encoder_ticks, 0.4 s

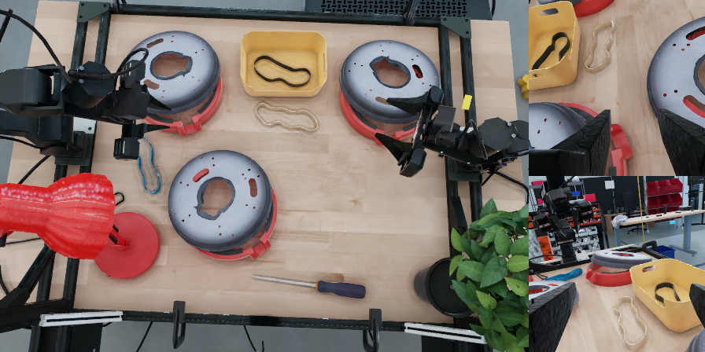R joints 15 6 -3 8 35 8, 37 -227 187, 34 94 -1, 93 -34 -12, 80. L joints 6 37 30 -32 0 11, 25 221 180, 8 -76 -64, -99 2 -14, 32. Camera -273 17 1012, 22 0 -98, 3 -100 1
2221,2120,2015,2139,2443,2139,80,2122,2472,2385,1682,2053,2171,32

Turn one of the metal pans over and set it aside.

2221,2120,2015,2140,2443,2139,80,2310,2732,2624,1419,2103,2476,31
